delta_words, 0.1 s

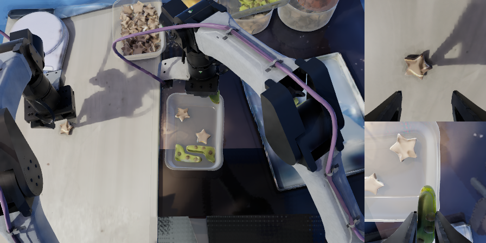R -9 771 415, 2 100 1, 8 -1 100, 16. L -336 789 355, 2 100 -6, 98 -1 21, 47. Camera 860, -7 91 40, 100 8 0

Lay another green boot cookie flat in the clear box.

R left 6 down 5 near 5 tipnear 1 ccw 1 tipleft 1 close 3 L left 4 up 10 away 6 tipaway 3 cw 1 tipleft 1
